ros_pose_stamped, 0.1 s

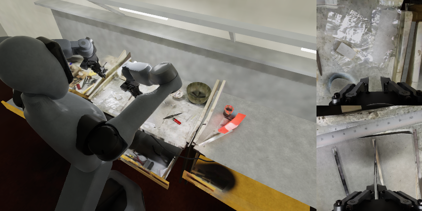R 493 50 80, 14 3 -99, 5 100 4, 6. L 482 333 179, 29 7 -95, -17 99 2, 22. Camera -191 -534 1009, 57 35 -74, 52 -85 0
right_pose: {position: {x: 0.4931, y: 0.0498, z: 0.0797}, orientation: {x: 0.024, y: 0.997, z: 0.017, w: 0.069}}
right_gripper: {position: 0.0063}
left_pose: {position: {x: 0.4821, y: 0.3333, z: 0.1792}, orientation: {x: -0.082, y: 0.985, z: 0.024, w: 0.150}}
left_gripper: {position: 0.0224}

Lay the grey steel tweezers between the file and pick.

right_pose: {position: {x: 0.4867, y: 0.0976, z: 0.0587}, orientation: {x: -0.052, y: 0.996, z: 0.029, w: 0.068}}
right_gripper: {position: 0.0000}
left_pose: {position: {x: 0.4819, y: 0.3336, z: 0.1791}, orientation: {x: -0.082, y: 0.985, z: 0.025, w: 0.150}}
left_gripper: {position: 0.0239}
